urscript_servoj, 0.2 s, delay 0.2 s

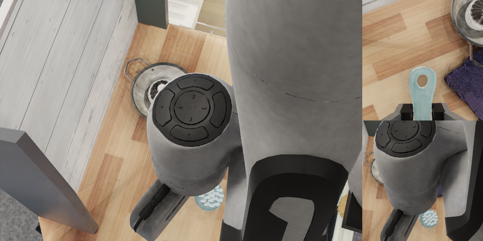R joints 20 13 2 -171 12 183 76, 278 92 55, -1 -1 -100, -36 -93 1, 19. Camera 239 263 804, 9 -32 -94, -96 -29 0
servoj([0.3517, 0.2293, 0.0318, -2.9834, 0.2111, 3.2022, 1.3301])
rq_move(191)

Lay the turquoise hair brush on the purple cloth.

servoj([0.2964, 0.2093, 0.0295, -3.0098, 0.3086, 3.1934, 1.4589])
rq_move(210)
